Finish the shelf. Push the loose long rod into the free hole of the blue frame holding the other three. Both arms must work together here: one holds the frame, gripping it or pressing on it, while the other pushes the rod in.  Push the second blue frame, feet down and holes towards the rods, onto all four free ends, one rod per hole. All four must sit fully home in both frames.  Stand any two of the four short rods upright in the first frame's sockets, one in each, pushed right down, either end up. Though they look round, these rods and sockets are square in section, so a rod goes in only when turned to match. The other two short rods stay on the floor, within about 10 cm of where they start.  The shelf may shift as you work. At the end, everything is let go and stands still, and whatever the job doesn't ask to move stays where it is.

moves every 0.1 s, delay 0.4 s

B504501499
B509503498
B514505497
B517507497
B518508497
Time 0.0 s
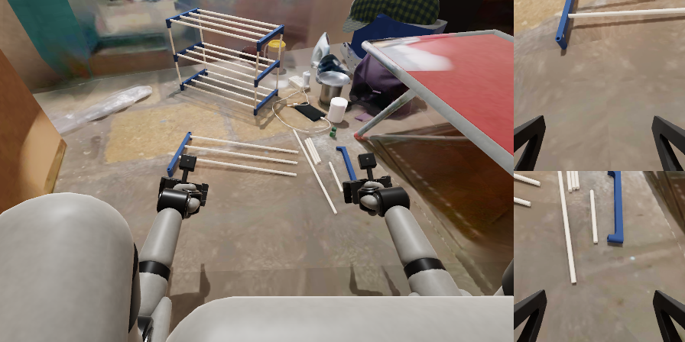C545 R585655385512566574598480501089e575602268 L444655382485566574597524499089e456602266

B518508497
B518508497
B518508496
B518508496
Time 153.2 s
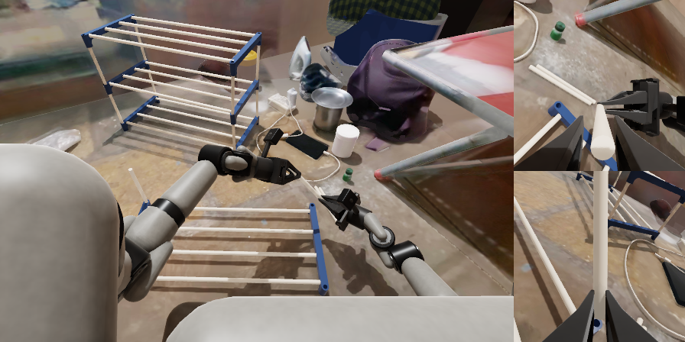C546 R548650369428520567557462573009e582602260 L529629373586545524548443433017e450586287

hold
hold
R500501500500501500527
R500501500500500500527
R499500500500500500522
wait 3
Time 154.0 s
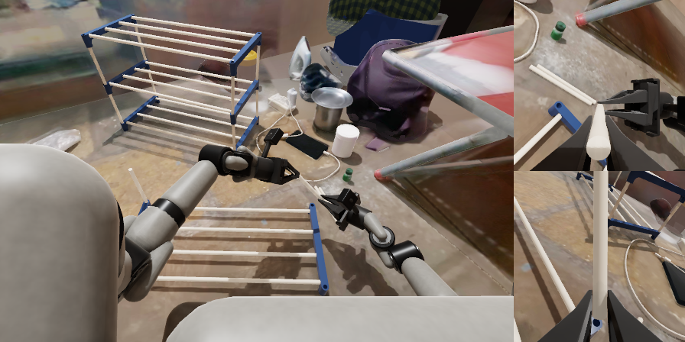C546 R548650369428520567557462573021e582602260 L529630373586546524549444433010e450586287

hold
R501501499
R503501497
R505500495 L491494508
R507500494 L483488516
R509500494 L463486511499497504491
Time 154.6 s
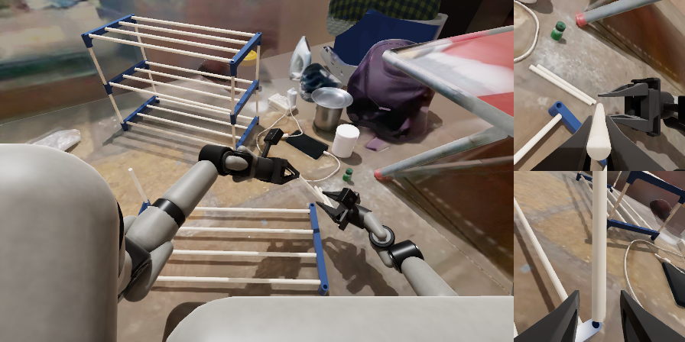C546 R548650369428519567557462573034e582602259 L529630373586546524549444433010e450586287

R509500494 L446489502498494509491
R508500494 L437498484497491513491
R507500493 L434507472496489515491
R507500493 L435514463494489515491
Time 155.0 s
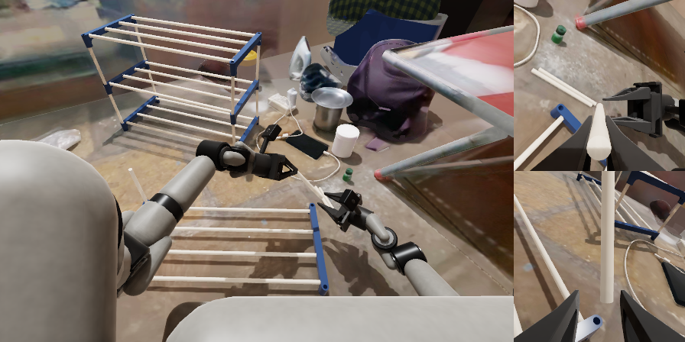C546 R549649368428519567557461572034e583602258 L526627376586546524549444433010e448584287

R506499493499499501500 L434515463494489515491
R502498494498497501500 L435511465495490515491
R500496494497496501500 L436510464495490515491
R498494495497495502500 L436511464494490515491e480501462
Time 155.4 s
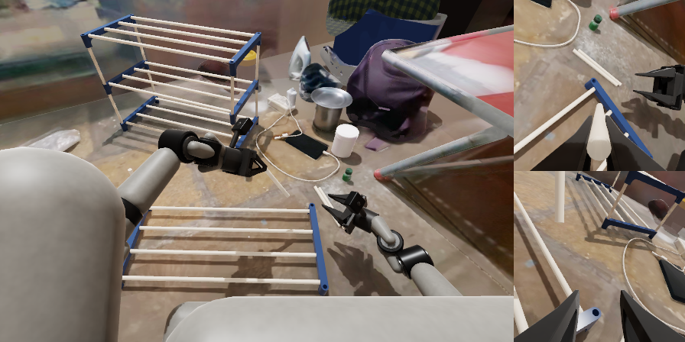C546 R552648366428519567557461572034e585601255 L502623371573560533566453441010e435582279

R495495494496494502500 L437512462494490515491e484502462
R492495494495492502500 L440512462494490514491
R487491494494491503500 L441512461494490515491
R485490495493490504500 L439512462494490515491
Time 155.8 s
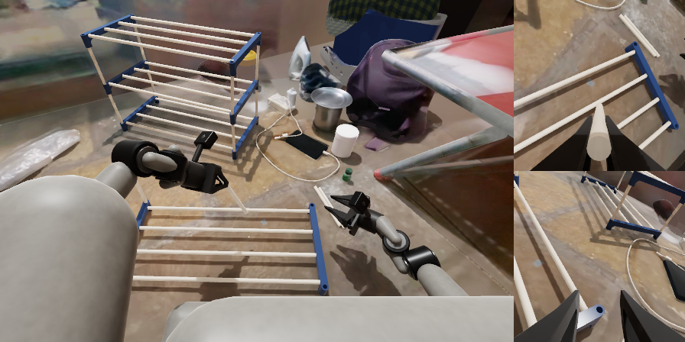C546 R552647363426520564555464575034e588601254 L476625359553575539582465455010e424581265

R484488496493489504500 L441511462494491514491
R483488496493488504500 L441511461494490514491
R483487496493488504500 L442510461495490514491
R483487496493488504500 L443510462494490514491
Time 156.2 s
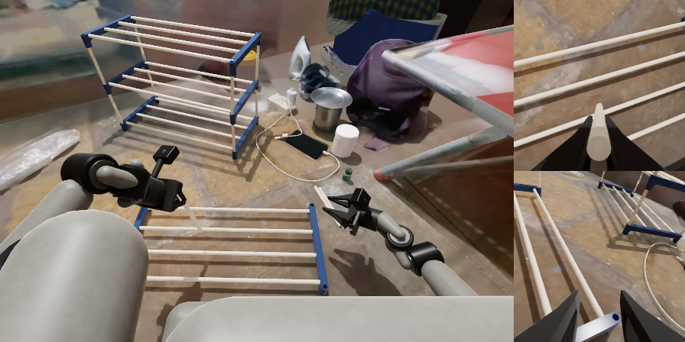C546 R549645361419522554548473583034e590599254 L451627346530586542594482471010e419581250

R483487496493488504500 L443510462494491514491
R484487497493489503500 L452512469495492512491
R485488497494490503500 L463516475496494509491
R487490498495491503500 L482521485497497504491
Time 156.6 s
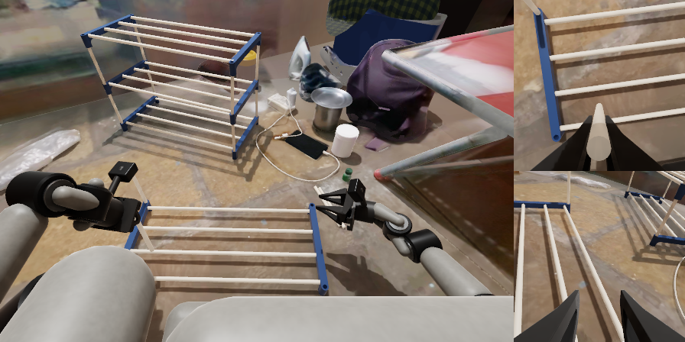C546 R542640358410522538535485592034e593596257 L426628333506591540599500486010e418580237

R490493498496493503500 L492519494
R493496499497496502500 L500514499
R494498499498497501500 L500509500
R496499499 L499505500
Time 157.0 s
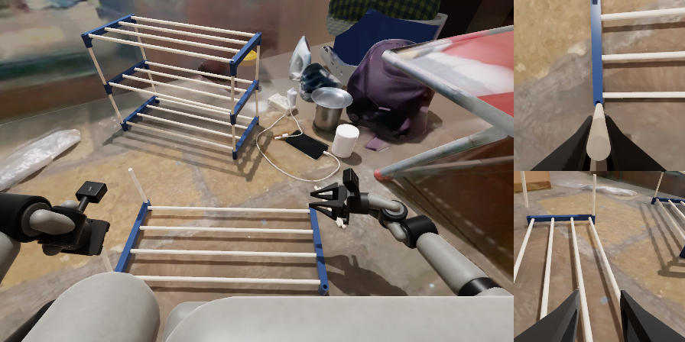C546 R536636357405521522522495597034e593594261 L409633321488593535599514495010e418579229

R498499501 L500503499e503505500
L499501500e503505500
L502503499
L502501501
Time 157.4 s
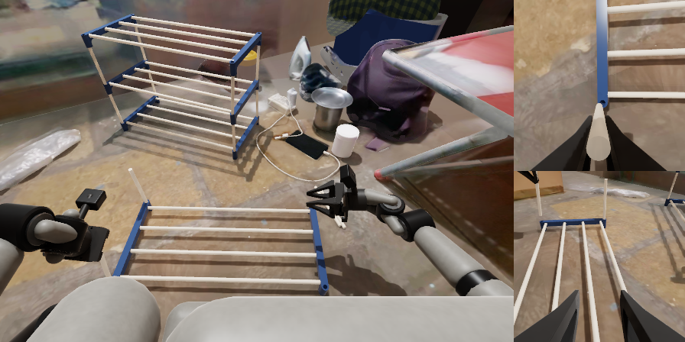C546 R534634356403520516516499599034e593593263 L408637321487593535599515496010e418579228

hold
hold
hold
hold
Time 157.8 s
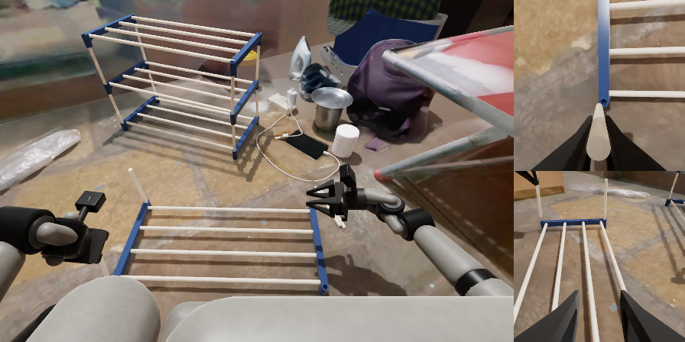C546 R534634356403520516516499599034e593593264 L407638321487593535599515497010e419580228

hold
L501503499
L501506499
L501510499
L500512499
L499511499
L498509500
L499506501e504507500
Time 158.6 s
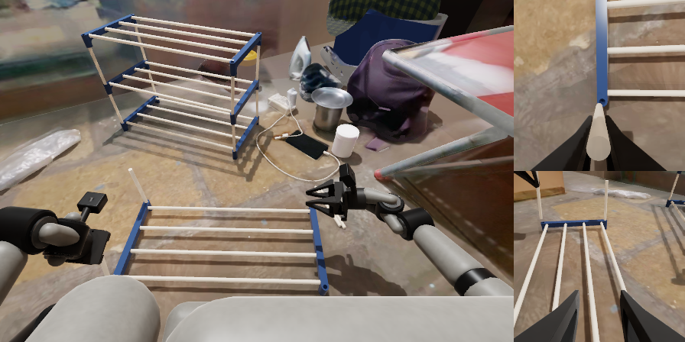C546 R533634356403520516516499599034e593593264 L408639320488593534599515496010e419580228

L500505501e505508501
L504503502
L506502503
L507502503
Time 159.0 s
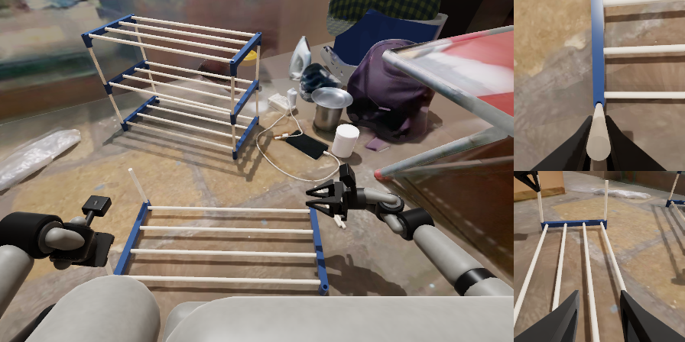C546 R533634356403520516516499599034e593593264 L408642320488593534599515495010e419581228

L508502504
L504501503
L503501502
L500502500
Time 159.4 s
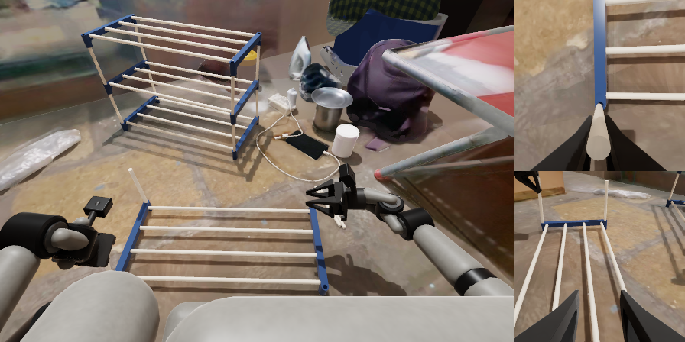C546 R533634356403520516516499599034e593593264 L409643321487593534599516496010e420582229

L499504499
L499505498e504505498
L500505499e504506498
L500504499
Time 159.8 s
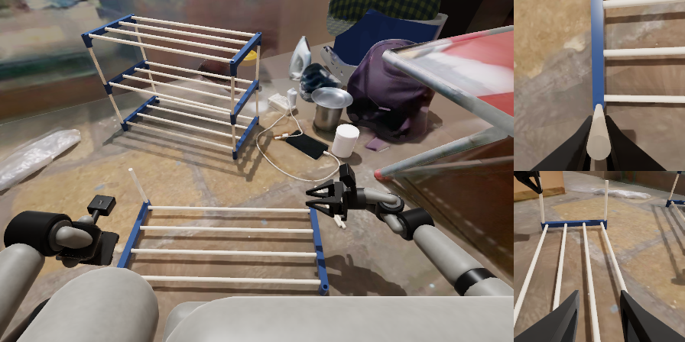C546 R533634356403520516516499599034e593593264 L410643322486593534599516496010e421583230

L501503498
L501503499
hold
L500502499
L500502499
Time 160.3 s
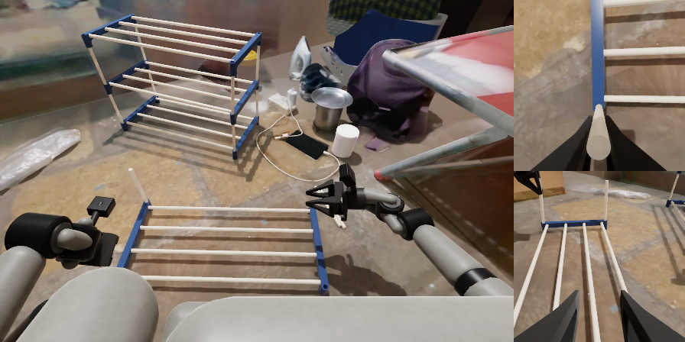C546 R533634356403520516516499599034e593593264 L409644322487593535599516496010e422584229

hold
L500502499
L500503499
L498504498501500498491
L498506497
L497506495502500497491
L497505496503499498491
L497505495502499497491
L496503496503500497491
L495503495503500497491
